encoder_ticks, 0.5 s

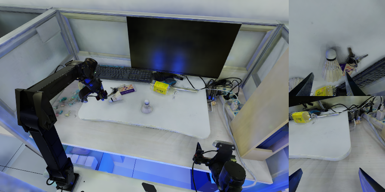R joints 4 4 1 -15 -7 9, 227 -268 51, 93 16 -33, 11 -98 -18, 88. L joints 0 103 90 -57 10 -131, 408 270 86, 29 -19 -94, 75 65 10, 49. Camera -93 -57 686, 65 14 -74, 20 -98 -1
2090,2091,2056,1880,1973,2150,88,2050,3225,3068,1398,2163,556,49

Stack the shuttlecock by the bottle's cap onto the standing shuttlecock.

2090,2091,2056,1880,1973,2150,88,2043,3248,3050,1439,2164,558,43
